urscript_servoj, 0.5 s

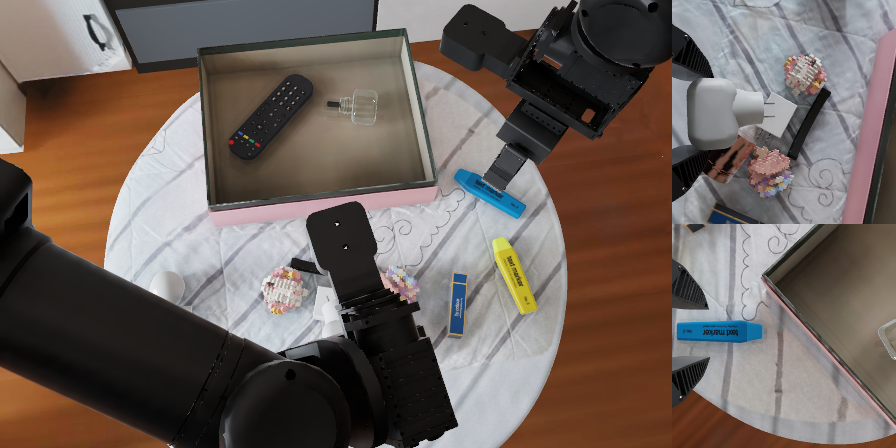R joints -104 -42 110 -90 -97 71 1, 475 -231 81, 6 6 -100, 70 -71 0, 39. L joints -99 17 -116 -138 162 -43 78, 285 -14 98, 25 4 -97, 14 -99 0, 55. Camera 157 28 754, 38 -7 -92, -17 -99 0
servoj([-1.8085, -0.7320, 1.9180, -1.5664, -1.7014, 1.2459, 0.0142]) # right
rq_move(150) # right
servoj([-1.7359, 0.2912, -2.0189, -2.4156, 2.8322, -0.7578, 1.3629]) # left
rq_move(107) # left

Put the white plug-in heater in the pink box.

rq_move(151) # right
servoj([-1.7754, 0.3638, -1.9697, -2.2064, 2.9004, -0.4788, 1.3183]) # left
rq_move(219) # left
